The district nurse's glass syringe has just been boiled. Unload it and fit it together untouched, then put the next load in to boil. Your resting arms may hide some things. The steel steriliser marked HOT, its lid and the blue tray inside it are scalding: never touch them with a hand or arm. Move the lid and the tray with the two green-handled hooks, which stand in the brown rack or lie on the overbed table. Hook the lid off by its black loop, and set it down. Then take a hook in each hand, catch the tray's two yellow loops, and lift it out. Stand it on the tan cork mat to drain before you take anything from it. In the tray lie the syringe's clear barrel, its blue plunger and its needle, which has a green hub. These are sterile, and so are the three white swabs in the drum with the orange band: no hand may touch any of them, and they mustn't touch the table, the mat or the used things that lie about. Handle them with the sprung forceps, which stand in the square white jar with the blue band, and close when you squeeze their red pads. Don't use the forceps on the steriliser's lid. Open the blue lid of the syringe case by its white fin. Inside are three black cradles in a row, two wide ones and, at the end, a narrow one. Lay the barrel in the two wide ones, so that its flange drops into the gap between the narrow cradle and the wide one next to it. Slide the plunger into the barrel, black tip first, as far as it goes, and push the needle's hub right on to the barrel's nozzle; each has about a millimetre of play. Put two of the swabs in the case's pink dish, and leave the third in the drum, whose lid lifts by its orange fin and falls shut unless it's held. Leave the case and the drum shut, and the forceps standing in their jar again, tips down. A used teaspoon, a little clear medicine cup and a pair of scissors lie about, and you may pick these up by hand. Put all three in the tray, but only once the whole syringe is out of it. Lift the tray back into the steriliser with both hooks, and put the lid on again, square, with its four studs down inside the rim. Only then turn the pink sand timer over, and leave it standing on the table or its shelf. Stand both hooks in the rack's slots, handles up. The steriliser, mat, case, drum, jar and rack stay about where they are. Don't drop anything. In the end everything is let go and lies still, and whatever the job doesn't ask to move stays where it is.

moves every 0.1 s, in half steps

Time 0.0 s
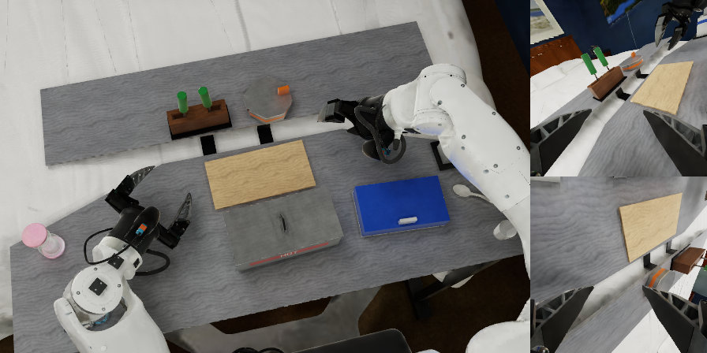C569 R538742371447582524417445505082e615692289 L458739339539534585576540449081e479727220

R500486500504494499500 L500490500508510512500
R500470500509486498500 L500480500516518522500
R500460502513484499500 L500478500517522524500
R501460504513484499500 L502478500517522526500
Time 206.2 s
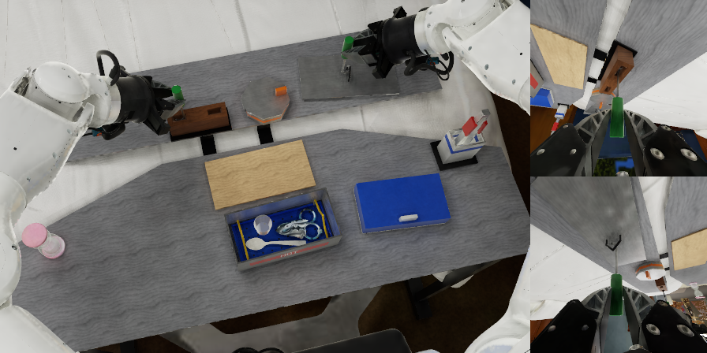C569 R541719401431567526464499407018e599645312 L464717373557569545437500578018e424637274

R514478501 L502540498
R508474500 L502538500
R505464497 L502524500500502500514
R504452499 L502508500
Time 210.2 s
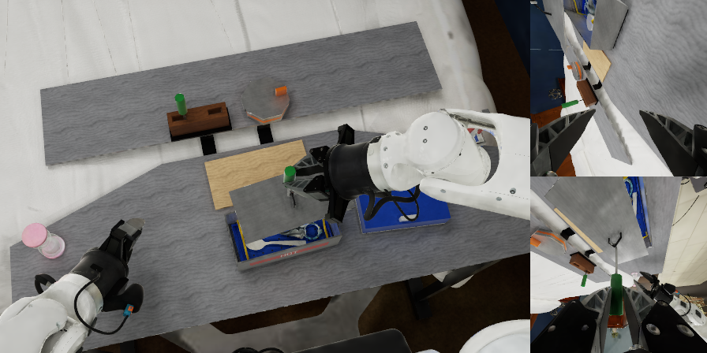C569 R510698324427567514481499402018e627633286 L445729311526566570464574443069e407634211

R484508460 L498500498484458458500
R485508464500496500490 L500502498485462462500
R488506471 L498502500488470469500
R493512482 L498502498490472471500
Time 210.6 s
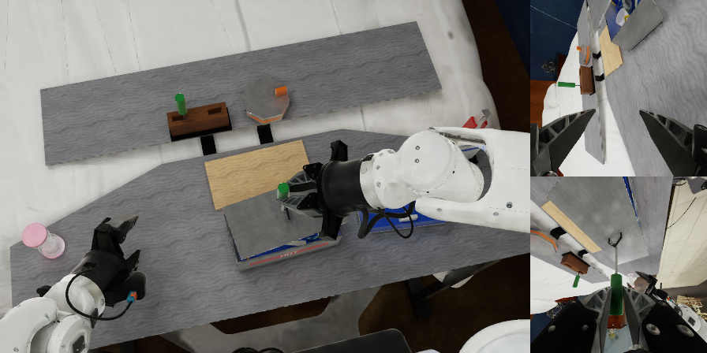C569 R508699319427568513482499402018e627633286 L446729311526566570496574432069e407635210

R496516489 L498500498489474473500
R499516494 L500502498490478478500
R499516494 L500502498492480480500
R499514494 L499502496492480480500
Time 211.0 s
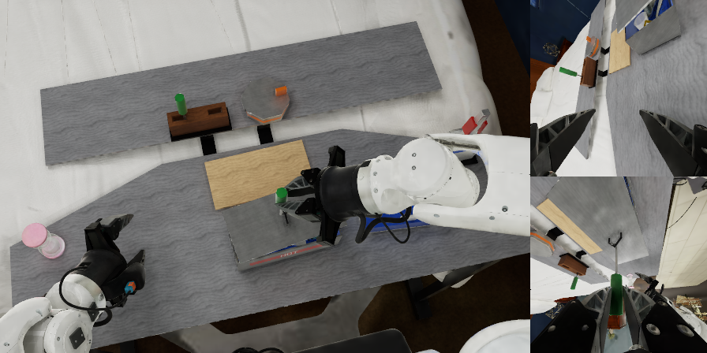C569 R507702318427567513482499402018e626634287 L446729311526566571521567429069e407636209

R499516494 L498502498492480480500
R499514494 L498502498492480480500
R499510496 L498502498494488489500
R499504496
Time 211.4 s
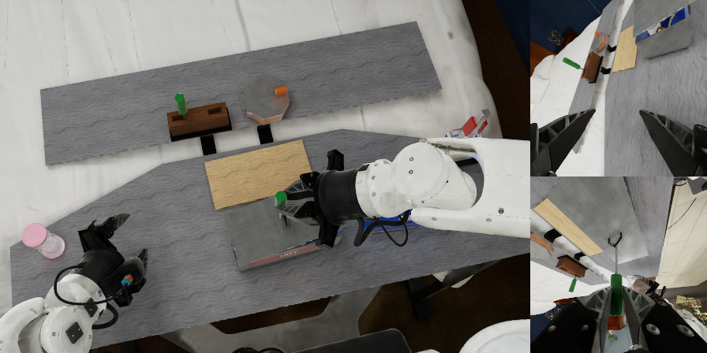C569 R507704317427567512482499402018e626634288 L445729311526566571535562430069e407636209

L498504498
L498502498
hold
hold
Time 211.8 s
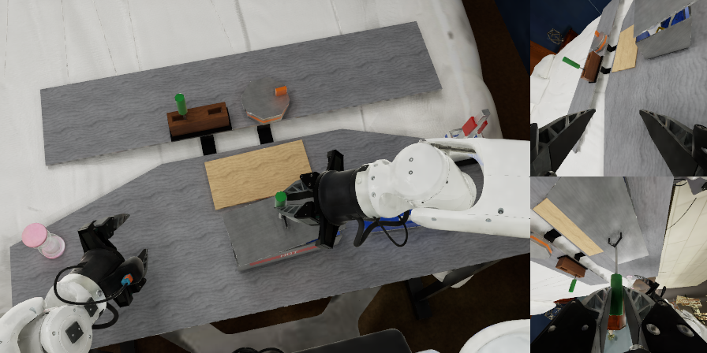C569 R507704317427568512483499402018e626634288 L445729311525566570535561429069e407636209

hold
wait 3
R500502500500504500490
R500504500500508500490
R498504498500512500490
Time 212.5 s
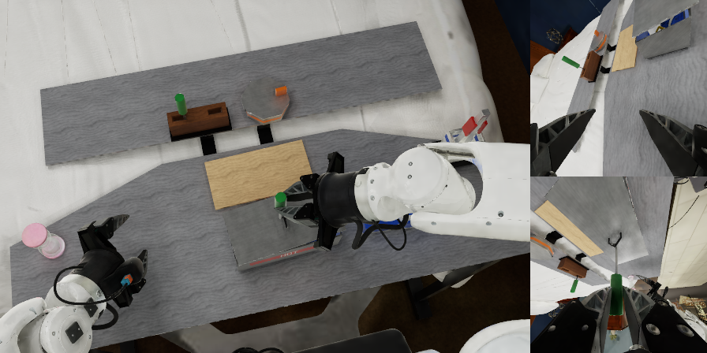C569 R507705317428568516479500402018e626634288 L445729311525566570535561429069e407636209

R498504500500514500490
R499502496500506500490
hold
hold
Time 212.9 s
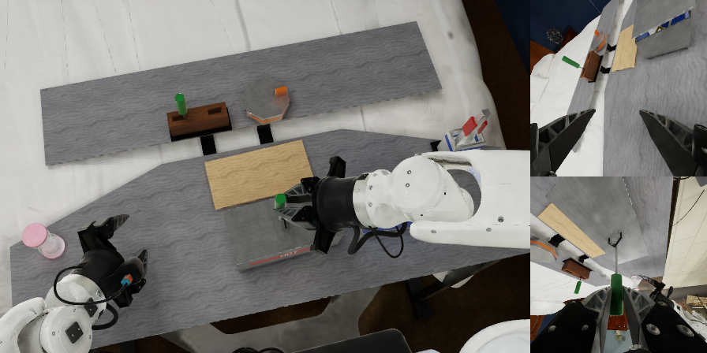C569 R507705317429568519475500403018e626635289 L445729311525566570535561429069e407636209

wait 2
R498504500 L479500492505492487500
R498510502 L459498483507482475500
R500516502 L439504479508476473500
R502518502 L443502480508478471500
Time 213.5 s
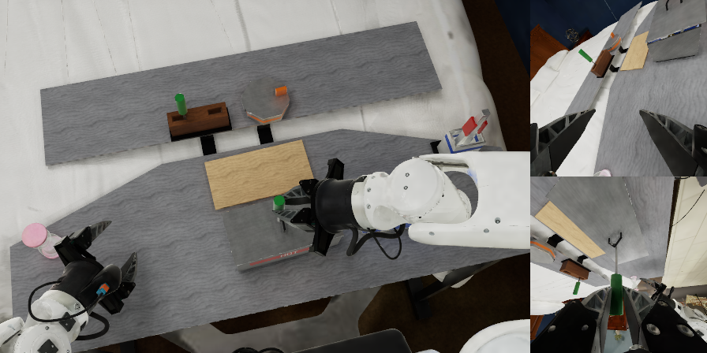C569 R506707317428567518475500403018e625635290 L438728308528557577554557438069e408633207

R502526502 L441504480508478471500
R500532502 L439504479508478473500
R488528498 L441506478506478473500
R475520493 L441504478506476471500
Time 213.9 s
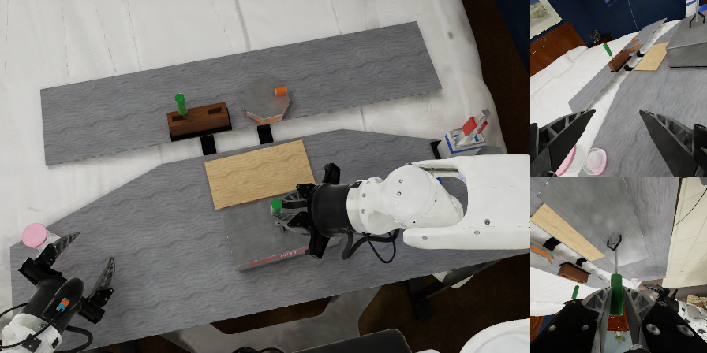C569 R505711317428567519474500403018e622635293 L427728304527546585574546451069e409633207

R469498492 L443504478508476471500
R469486492 L445504478508478471500
R477464503 L445504478508478471500
R485448511 L445504478508478471500
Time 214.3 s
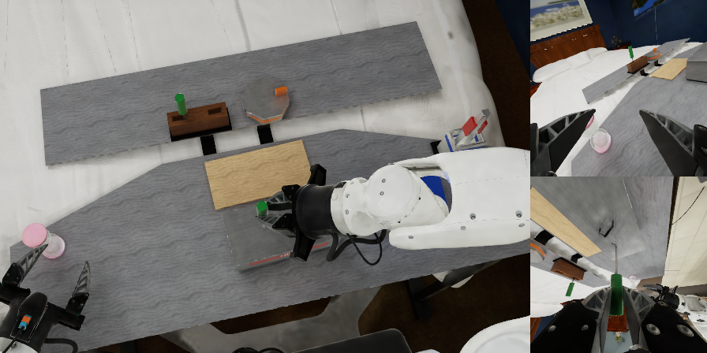C569 R499707315429568518475499403018e617632296 L416727301522534592589531467069e408635207

R481460541 L453506480505482475500
R472484564502502500490e475500523 L461506482504486478500
R471500570e467506532 L464504484504486480500
R472506566498502500490 L466506487504486480500e499520487
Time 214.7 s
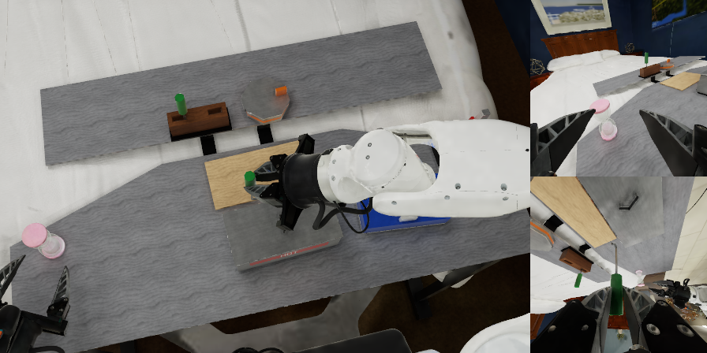C569 R494703327428567519474500403018e613631300 L408728297516527595596516479069e407637208

R472508568 L470506488506486481500e497524485
R469506569500504500490 L469502492508486481500
R481504543 L481502494504492489500
R481506541 L484510499502494492500
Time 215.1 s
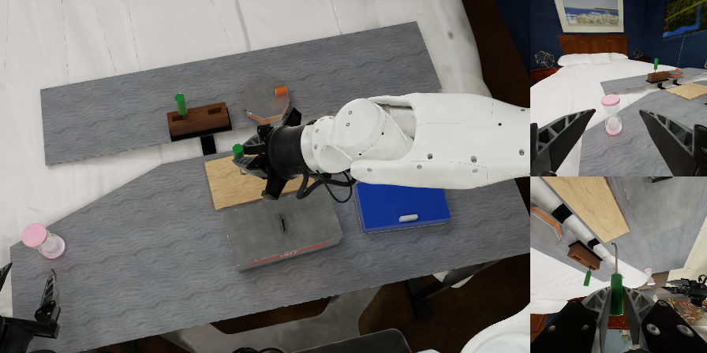C569 R490703338429567520472499404018e606631304 L403728296511522597599506487069e406641206

R476506556 L482516500502492490500
R471504572 L479520502504492489500e495532495
R479504545 L487514501504496493500e498524489
R479504545500502500490e474516519 L494522511
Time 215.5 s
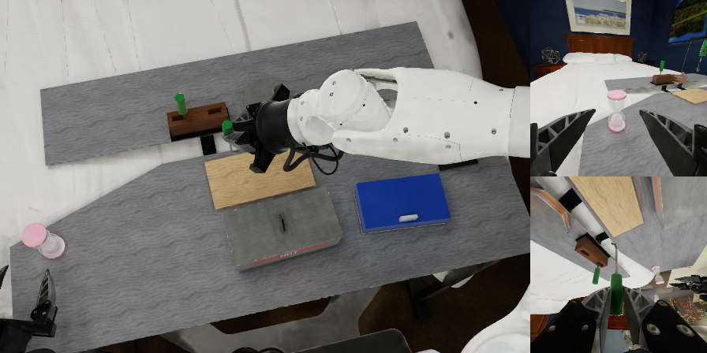C569 R485704349429567521472499404018e599632308 L400732296509520598600500491069e405646206

R474506556e467520522 L496536518
R471508570500504500490 L500548520
R481508543 L500532512
R479506541 L499512504
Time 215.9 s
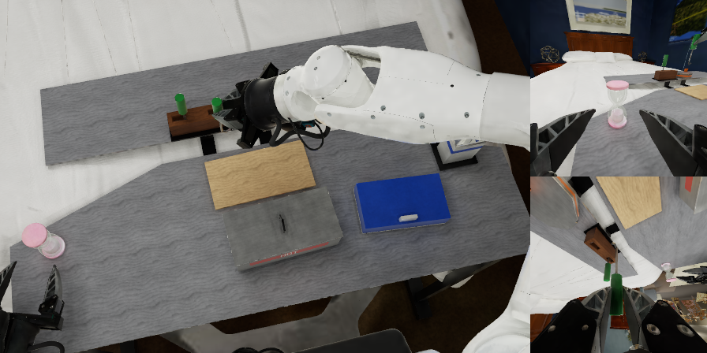C569 R480704360429567522470499405018e593635312 L400738299509520598600500491069e404652209

R477504550
R479504553
R481506541
R486506528
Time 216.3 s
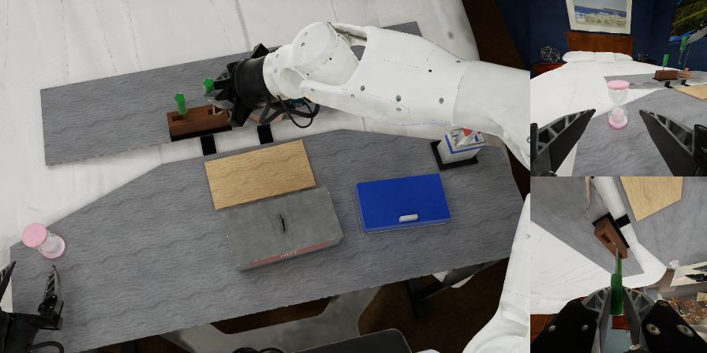C569 R477705369429567522470499405018e586636314 L400738299509520598600500491069e404652209

R490510520500502500490
R492516517
R495516515
R496514511
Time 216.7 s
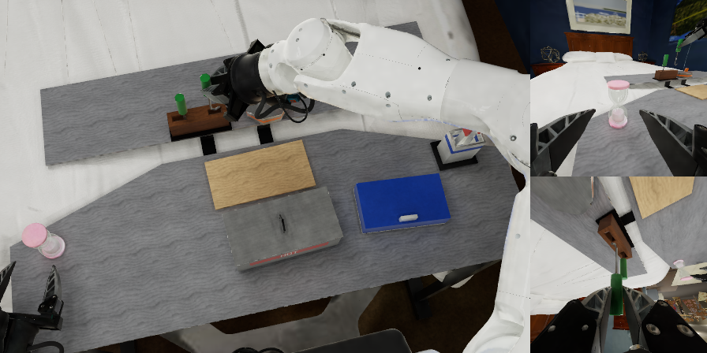C569 R475706372429566522470499405018e583638315 L400738299509520598600500491069e404652209

R496512509
R496512509
R498514510
R498514510 Le502502488
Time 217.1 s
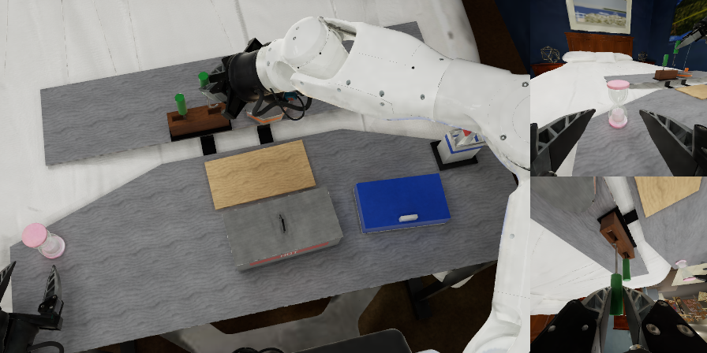C569 R474708374428566522469499405018e582639316 L400739299509520598600500491069e404653208

R499512506 Le502502488
R500506502 L499494504
R502504502
R502504502
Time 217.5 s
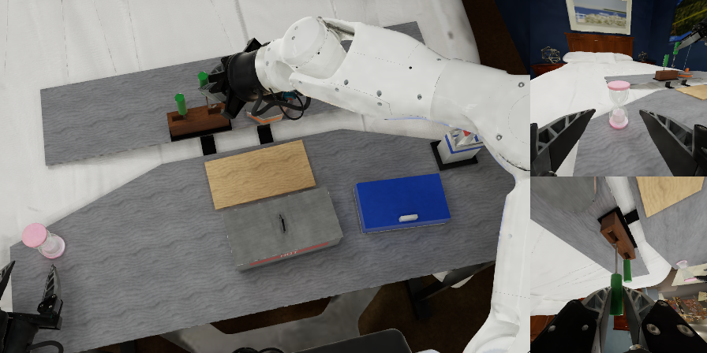C569 R474709374428566522470499405018e581640316 L400738299509520598600500491069e404653208

R502504502
R502504500
hold
hold
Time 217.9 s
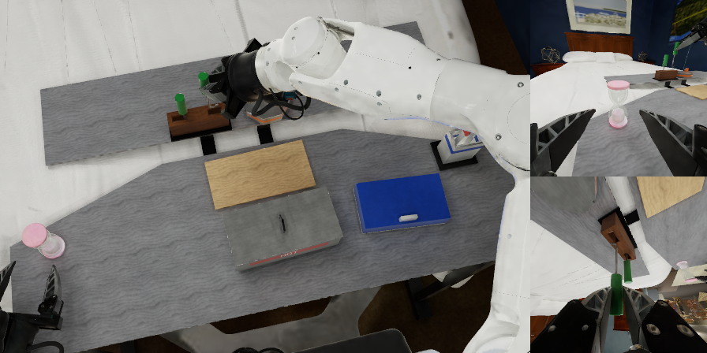C569 R474709374429566522469499405018e581640316 L400738299509520598600500491069e404653207

hold
hold
R502510500 L503506517
R502518500 L503510535
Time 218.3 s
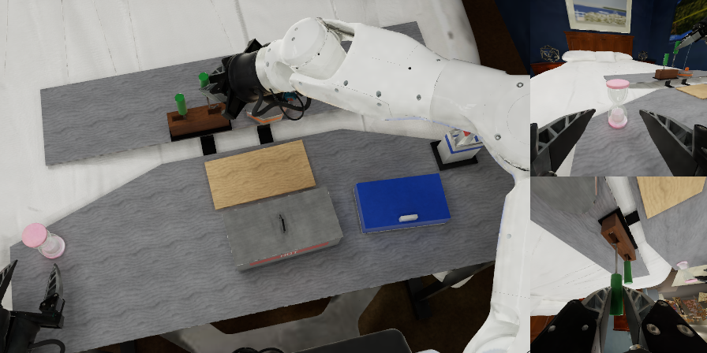C569 R474710375429567522470499405018e581641316 L401739301509520598600500491069e404654208

R500530500 L503508546
R498534500 L501506543
R498540498 L502504537
R498540500 L501504533
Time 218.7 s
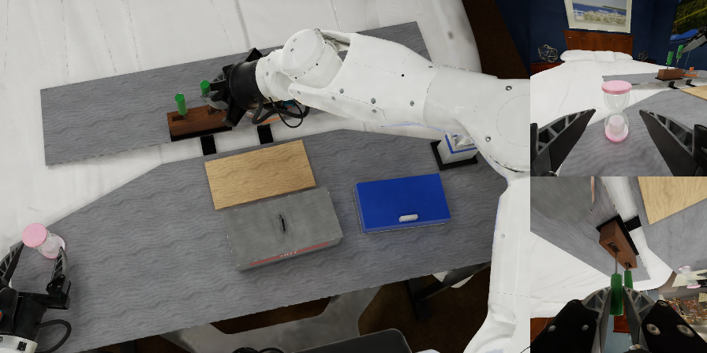C569 R474717374429566522470499405018e579644317 L401741309509520598600500491069e403658211

R498540500 L499504533
R498540500 L499504533
R498524498500500502514 L500500520500500500464
R498510498 L498500508500498500464
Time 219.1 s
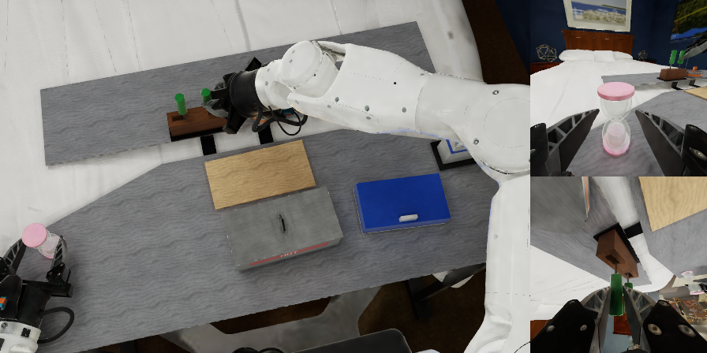C569 R474723374428566522470499405024e578647318 L402742313509520597600500491050e403660213

L498498502502498500477
R500500500500500500491 L500500502502500500491
R500498502500500500490 L500502502500500500491
R500498502500500500494 L500502500500500500491
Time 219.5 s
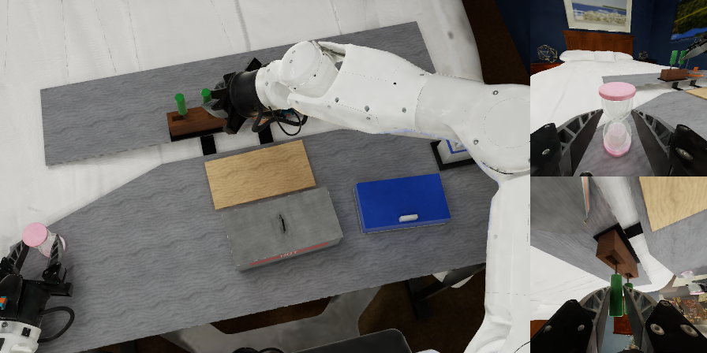C569 R474723374428566522470499405021e578647318 L402742314509520598600500491044e403660213

hold
hold
hold
R500500498500500500519
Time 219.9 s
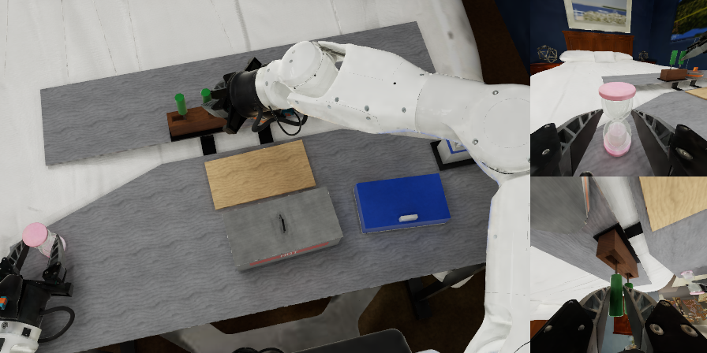C569 R474723374428566522470499405025e578647318 L402742314509520598600500491044e403660213

R500500500500500500519
R500498500500500500511
hold
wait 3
R520482494
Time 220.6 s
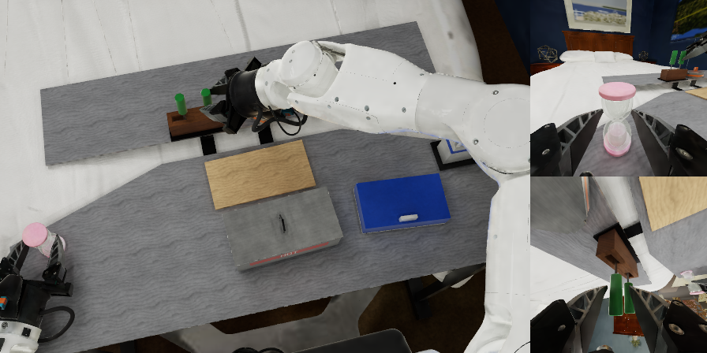C569 R474722374428566522470499405039e579646317 L402742314509520598600500491044e403660213

R539464488
R553454489
R555456489
R557462483
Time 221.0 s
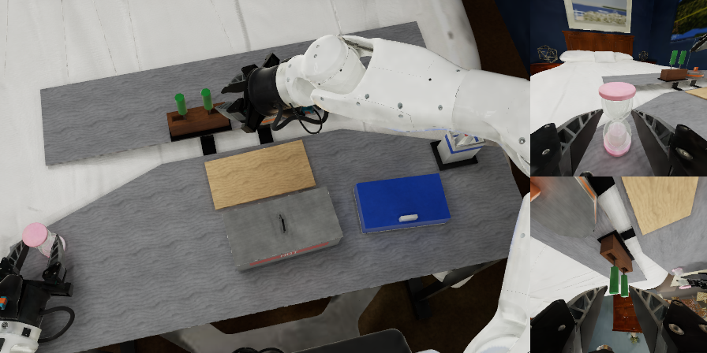C569 R483714370428566522470499405039e589641315 L402742314509520598600500491044e403660213

R555468481
R546478483
R538484485e542498482
R530490486e536502485
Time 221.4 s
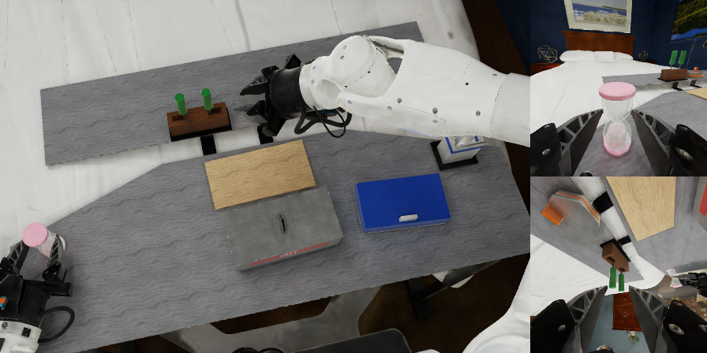C569 R491709367428566522470499405039e598638311 L402742314509520598600500491044e403660213

R523490488
R520492490
R518494491
R516498493
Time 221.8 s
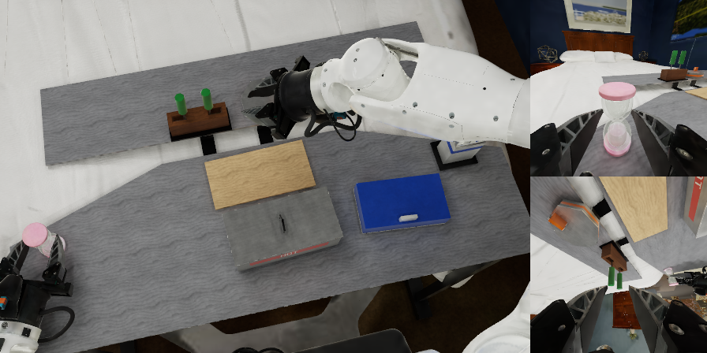C569 R494707364428566522470499405039e603638309 L402742314509520598600500491044e403660213

R513500495
R513500495
R514500493
R513500495
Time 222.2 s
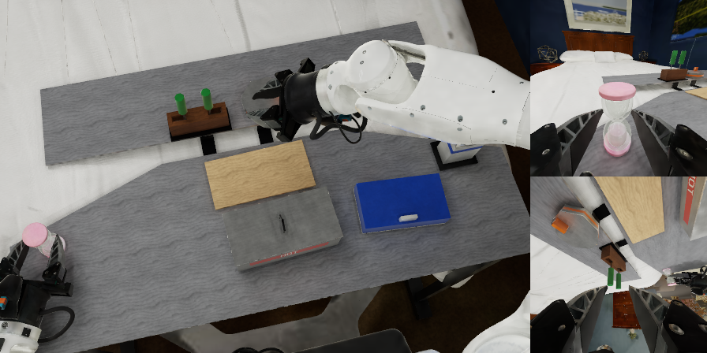C569 R496707363428566522470499405039e605637308 L402742314509520598600500491044e403660213

R509502498
R504502501
R502504500
R502504500
R502504500
R502504500
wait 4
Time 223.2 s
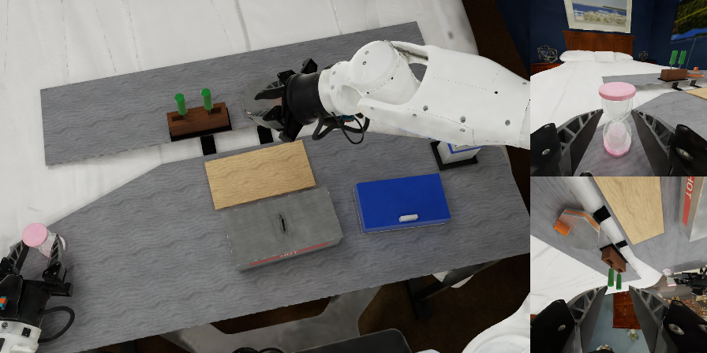C569 R497707363428566522470499405039e605637307 L402742314509520598600500491044e403659212

L500466500
L500434500
L497412504
L501414504
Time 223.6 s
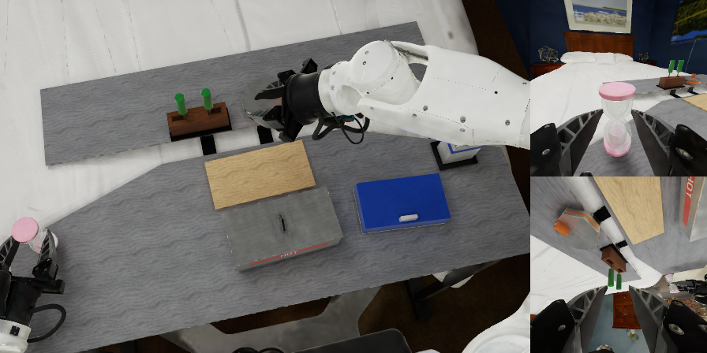C569 R497707363428566522470499405039e605637307 L401730313509520598600500491044e404653207

L501446504505510546490
L502478502510520592490
L502494500512524611490
L502496500514526621490
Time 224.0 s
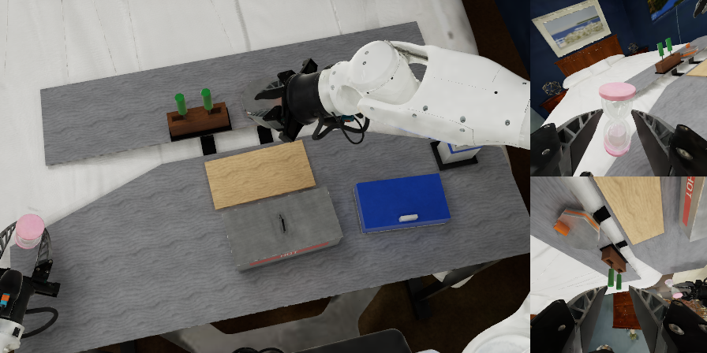C569 R497707363428566522470499405039e605637307 L401726313508521597584550482044e405650205

L502494500514528630490
L504492503515528634490
L504488503517530634490
L505490503515530626490
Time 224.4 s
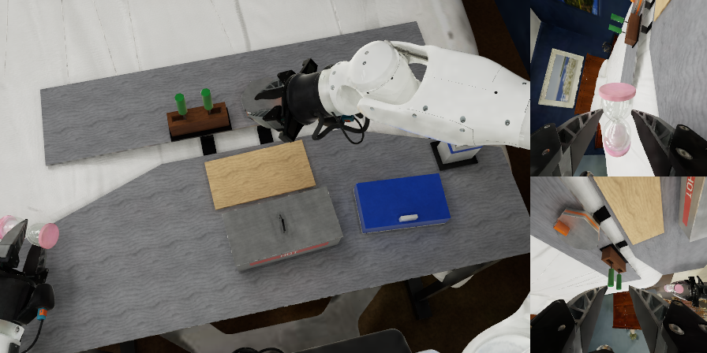C569 R497707363428566522470499405039e605637307 L401726313508520598509597479043e405650205

L502494502511524613490
L500496502511522606490
L500498500511522606490
L498498500511522606490e498490512
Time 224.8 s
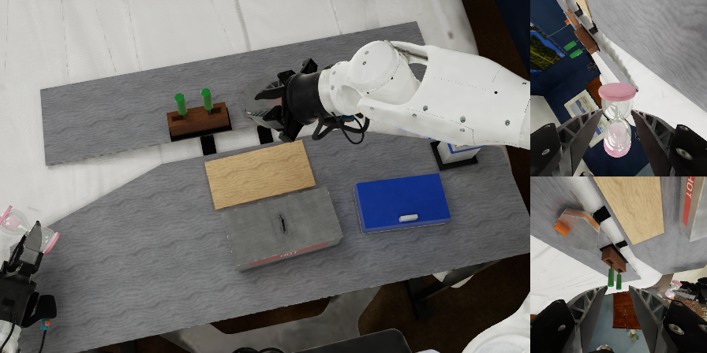C569 R497707363428566522470499405039e605637307 L401725314509519598432573492043e405650206

L498498500511522606490e498488512
L498502500509522606490
L504498470513504566490
L510492443519488526490
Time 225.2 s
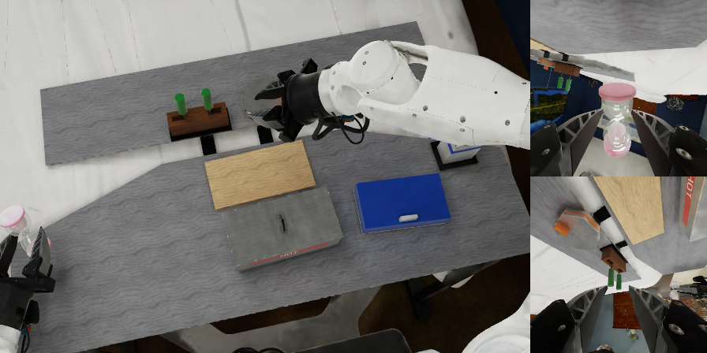C569 R497707363428566522470499405039e605637307 L401724310505514599402521502043e405648206

L519508439512488511490
L517506440512488511490
L516500434518484512490
L514494444520486510490e540562394
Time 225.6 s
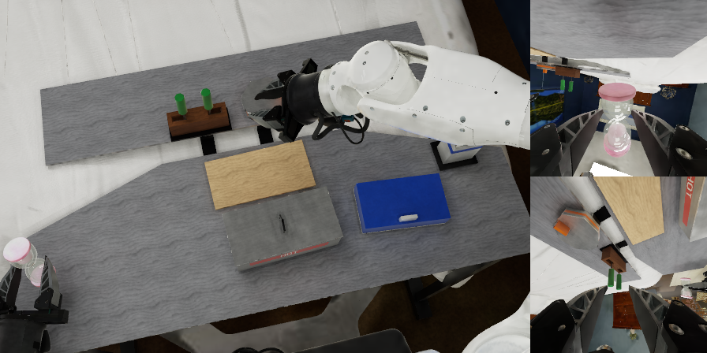C569 R497707363428566522470499405039e605637307 L404725299497507600401513496043e408651199

L519488439526482514490e564588366
L528492426530480514490e590608353
L532498433531480510490e594608372
L537506438532478511490e618628384
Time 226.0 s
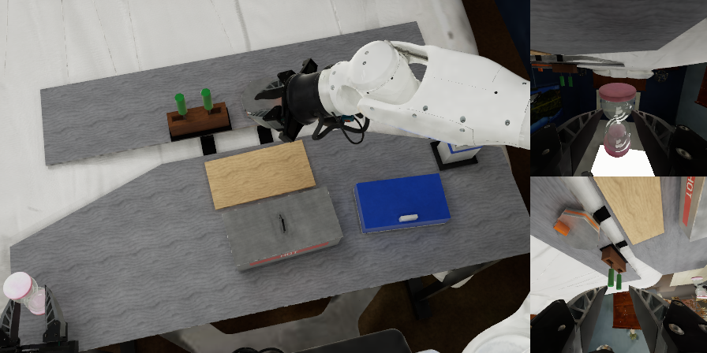C569 R497707363428566522470499405039e605637307 L407725285487492599401503488043e421664179

L524508442530478512490
L502504462519484508490
L500518480508494502490e561556480
L503530486e549552492
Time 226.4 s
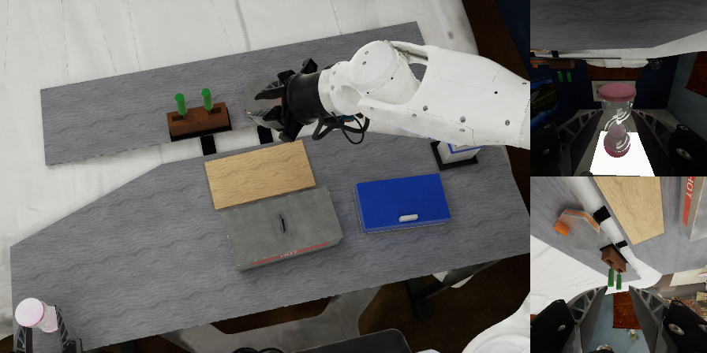C569 R497707363428566522470499405039e605637307 L410728278481481596402500481043e439680168

L494550489
L496558499
L498550502e536560516
L498540502e540554512
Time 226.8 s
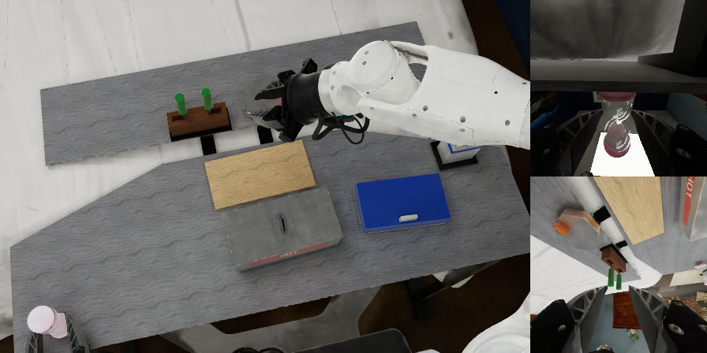C569 R497707363428566522470499405039e605637307 L410739277481481596402500481043e445690170

L492526500
L493518503
L498508502502498500528e522520504
L500500502502498500528e520516500
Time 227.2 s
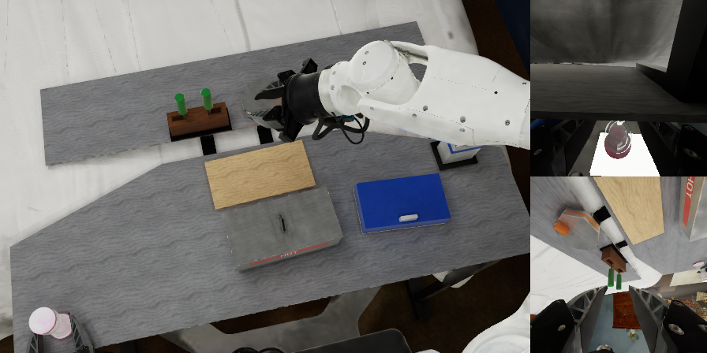C569 R497707363428566522470499405039e605637307 L410743277480481596402501480059e448695171

L498496500502498500519
L498496502
hold
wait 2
L502502482
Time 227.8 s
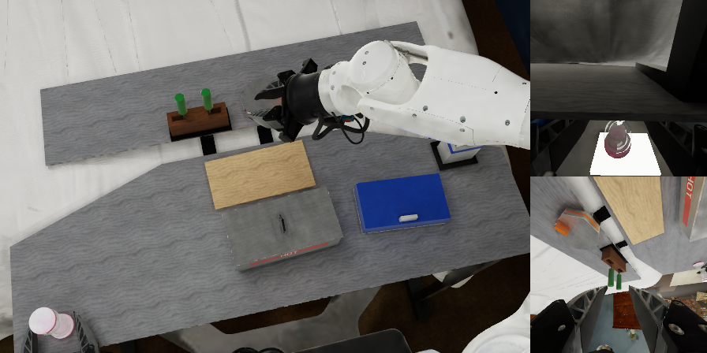C569 R497707363428566522470499405039e605637307 L410742277480480596402500480069e450696171

L505506464
L509516455e537502487
L509514455e548508487
L505498458
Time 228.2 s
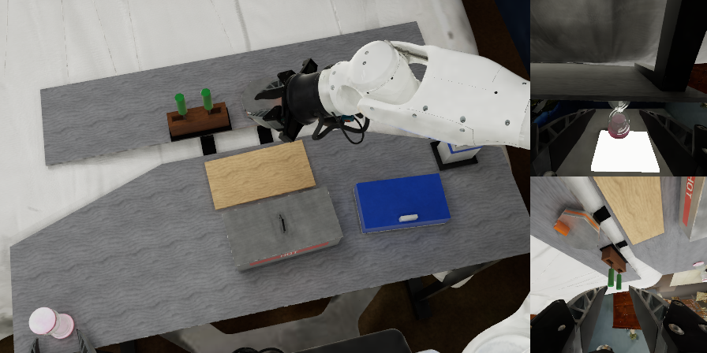C569 R497707363428566522470499405039e605637307 L412744270480479596402501480069e455696169

L504484460
L506450469e539468471
L507426475e550458463
L501446484
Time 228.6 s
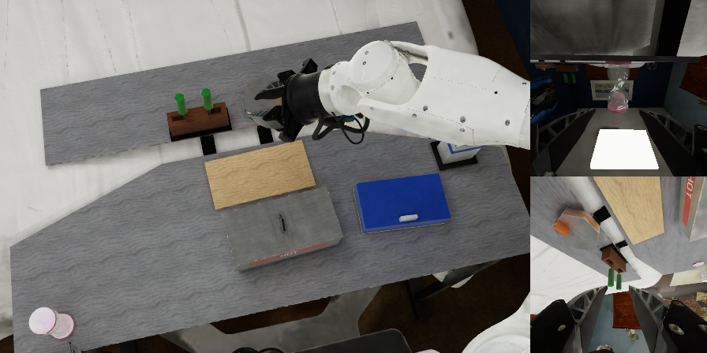C569 R497707363428566522470499405039e605637307 L412734263480480596402501479069e462690164

L501484494
hold
hold
hold
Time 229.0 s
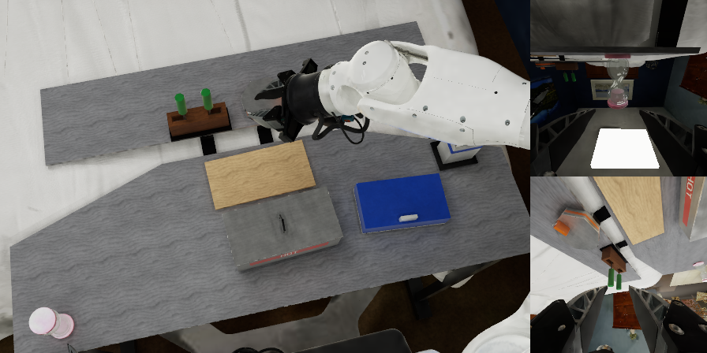C569 R497707363428566522470499405039e605637307 L412733263480480596402500479069e462688163

hold
hold
hold
hold
